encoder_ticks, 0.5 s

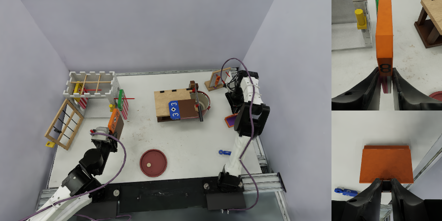R joints -16 130 116 -78 2 -30, 383 -442 86, -3 -1 -100, 24 -97 0, 12. L joints -43 26 25 -11 -31 -9, 230 202 224, 97 -19 -17, -19 -98 4, 14. Camera -99 -21 995, 49 -3 -87, -7 -100 -1
1864,3529,3364,1164,2067,1706,12,1554,2339,2328,1920,1692,1944,14

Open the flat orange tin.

1864,3529,3364,1164,2067,1706,0,1417,2595,2330,2187,1558,1908,0
